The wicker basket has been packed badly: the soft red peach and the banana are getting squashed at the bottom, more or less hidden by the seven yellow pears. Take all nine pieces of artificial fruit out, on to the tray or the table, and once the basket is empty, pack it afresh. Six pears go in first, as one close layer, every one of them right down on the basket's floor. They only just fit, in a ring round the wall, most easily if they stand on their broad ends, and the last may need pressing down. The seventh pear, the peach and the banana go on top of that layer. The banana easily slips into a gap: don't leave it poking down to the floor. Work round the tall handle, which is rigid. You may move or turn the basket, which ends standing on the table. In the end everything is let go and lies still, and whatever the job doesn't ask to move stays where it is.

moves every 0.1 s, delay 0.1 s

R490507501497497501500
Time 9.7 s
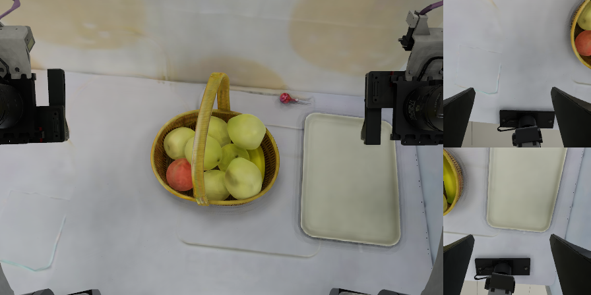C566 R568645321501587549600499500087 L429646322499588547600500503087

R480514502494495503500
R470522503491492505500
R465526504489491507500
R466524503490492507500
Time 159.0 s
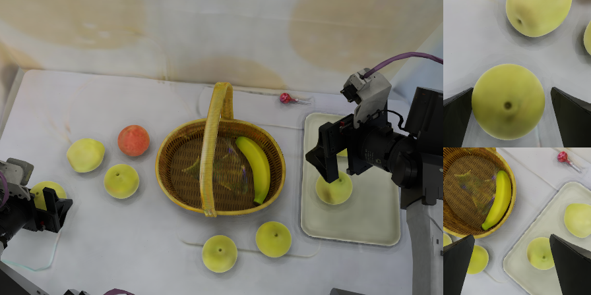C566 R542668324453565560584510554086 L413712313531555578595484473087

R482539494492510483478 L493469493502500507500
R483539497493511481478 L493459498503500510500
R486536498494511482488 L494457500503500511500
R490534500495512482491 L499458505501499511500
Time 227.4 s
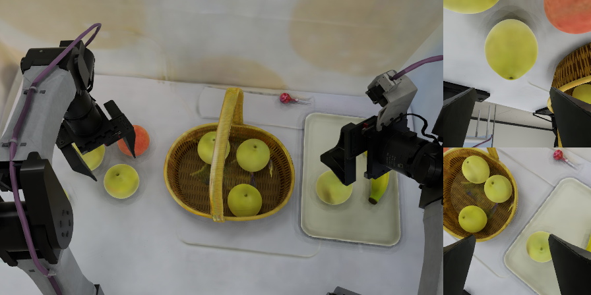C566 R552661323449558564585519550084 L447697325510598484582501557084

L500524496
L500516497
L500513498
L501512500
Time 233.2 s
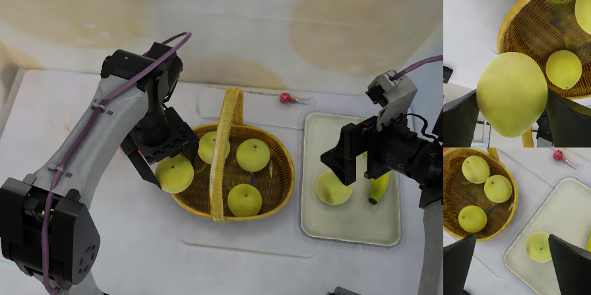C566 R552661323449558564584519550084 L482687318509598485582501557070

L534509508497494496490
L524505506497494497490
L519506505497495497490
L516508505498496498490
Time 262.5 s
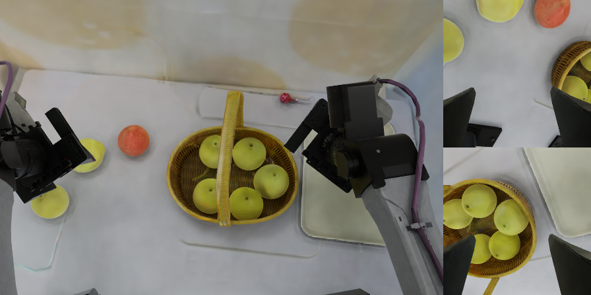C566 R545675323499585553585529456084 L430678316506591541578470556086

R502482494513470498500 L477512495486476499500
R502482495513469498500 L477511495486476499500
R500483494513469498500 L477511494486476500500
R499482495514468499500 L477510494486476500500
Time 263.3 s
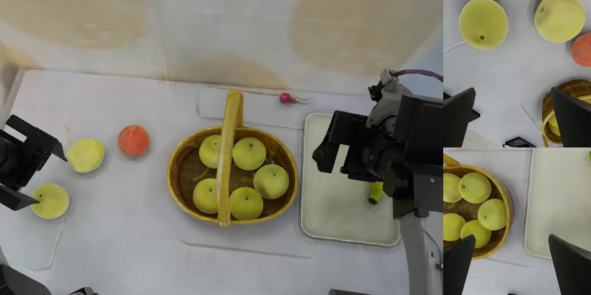C566 R555668321477572565596526505084 L418685315498599513542489590086

R494480496517467500500 L482511495488481500500
R493478495517468500500 L484510495489483501500
R492477498517471500500 L488511495491488501500
R492475502517475500500 L490513495493491502500
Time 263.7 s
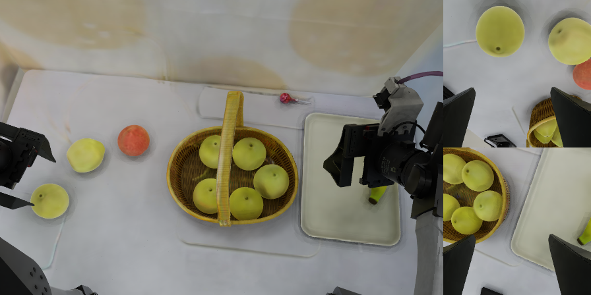C566 R557668318462568563592524529084 L413688314498600504528496596086

R492473504517479501500 L493512495495494501500
R491474504514484501500 L495512495496496501500
R491476504513487502500 L497514494496497501500
R491477504511490502500 L499517493495498501500
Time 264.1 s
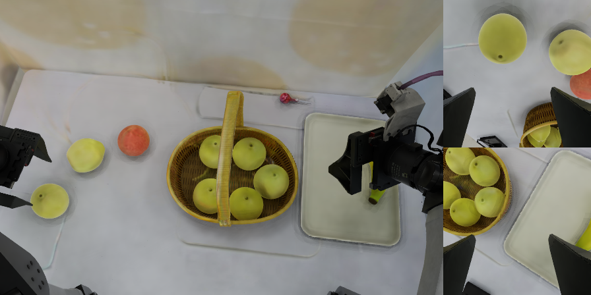C566 R557666318455564562589522541084 L412689315497600505524496597086

R492478504510491502500 L500519491494499500500
R492478504509492502500 L500518491494499500500
R493479504509493502500 L501515490494499500500
R492480504508495503500 L501512490495499500500
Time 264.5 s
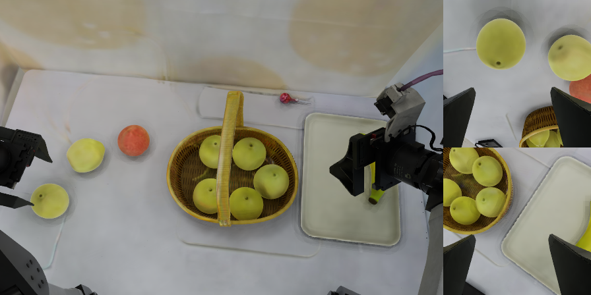C566 R557666319453563562587520545084 L412691315497600504524497597086

R492480504507495503500 L501511491495499500500
R492480503507496503500 L501510491495499500500
R492480503507496503500 L501510491495499500500
R492481503507496503500 L500510491495499500500
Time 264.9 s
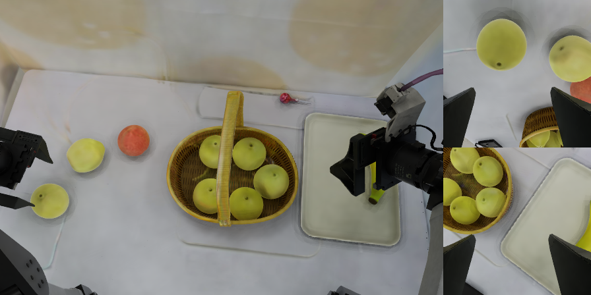C566 R557666319453563562587520546084 L412691315497600504524497597086

R492481503507496503500 L501510491495499500500
R492481503507496503500 L501510491495499500500
R492481503507497503500 L501510491495499500500
R492481503507497503500 L501510491495499500500
R492481503507497503500 L501510491495499500500
R492481503507497503500 L500507493496500500500
R492481503507497503500 L499504496
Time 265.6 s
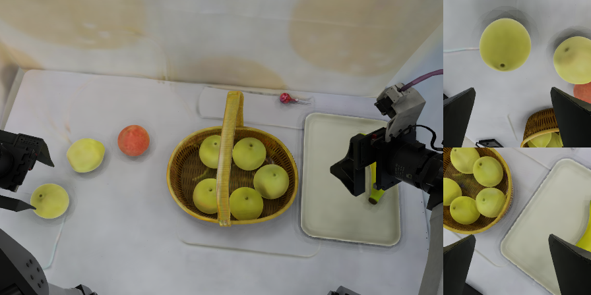C566 R557665319452562562586520547084 L412693314497600501523499597086

R493482503506497502500 L500502497
R495486502505498502500 L500502498
R496492501503498501500 L500502498
R497496500 L500502498
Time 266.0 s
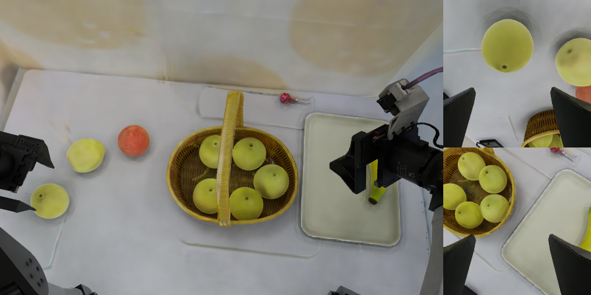C566 R556661319450558564585519549084 L412693314496600501523500597086

R498497500 L500502498
R499497500 L500502498
R499497500 L500501498
R499497500
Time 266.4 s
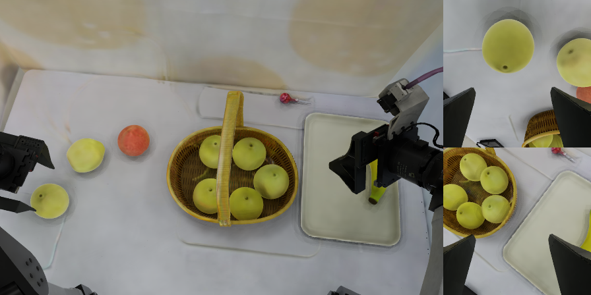C566 R555661319449558564585520550084 L412694313497600500523501597086

R499497500
R499497500
R499498500
hold
hold
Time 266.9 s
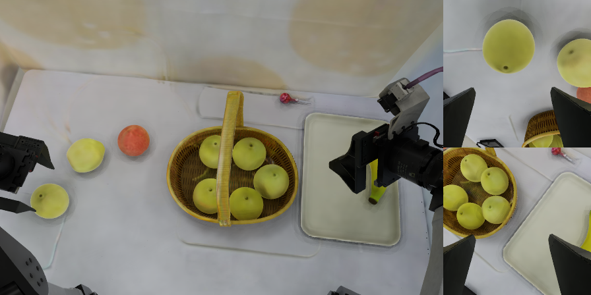C566 R555661319449557564584519550084 L412694313497600500523501597086

hold
L499509498
L498518497
L497525496
L497526496
L498520497
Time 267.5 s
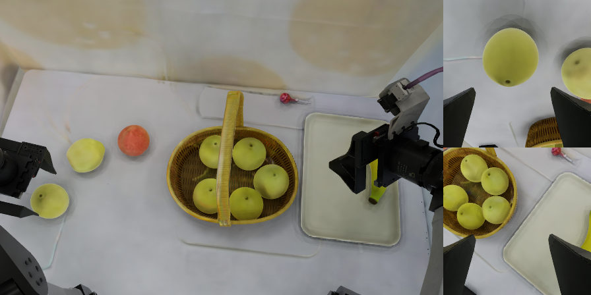C566 R555661319449557564584519550084 L411701312496600500522500597086

L499517498
L499514500
L499514500
L500512500
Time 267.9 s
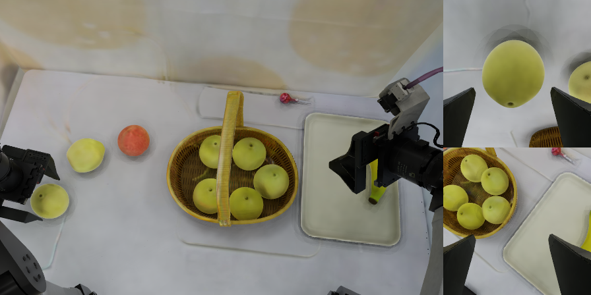C566 R555661319449557564584519550084 L411707311497600500523501597086

L500509501
L499508501
L499508501
L499508501
